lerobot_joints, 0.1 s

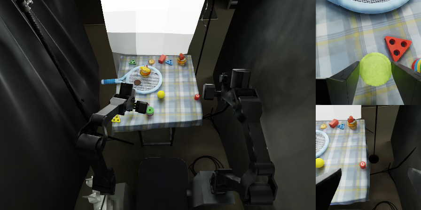R joints -1 70 74 -44 -1 1, 352 -254 283, 76 1 -65, -2 -100 -3, 86. L joints -12 102 61 -16 1 1, 417 157 53, 53 -13 -84, -24 -97 0, 38. Camera -132 23 927, 53 0 -85, -1 -100 0
{"right_j1.pos": -1.0, "right_j2.pos": 69.9, "right_j3.pos": 74.1, "right_j4.pos": -44.5, "right_j5.pos": -1.1, "right_j6.pos": 1.4, "right_grip.pos": 100, "left_j1.pos": -12.3, "left_j2.pos": 102.0, "left_j3.pos": 60.7, "left_j4.pos": -15.9, "left_j5.pos": 1.1, "left_j6.pos": 1.1, "left_grip.pos": 44}

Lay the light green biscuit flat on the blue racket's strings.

{"right_j1.pos": -1.0, "right_j2.pos": 69.9, "right_j3.pos": 74.1, "right_j4.pos": -44.5, "right_j5.pos": -1.1, "right_j6.pos": 1.4, "right_grip.pos": 100, "left_j1.pos": -12.3, "left_j2.pos": 102.0, "left_j3.pos": 60.7, "left_j4.pos": -15.9, "left_j5.pos": 1.1, "left_j6.pos": 1.1, "left_grip.pos": 32}
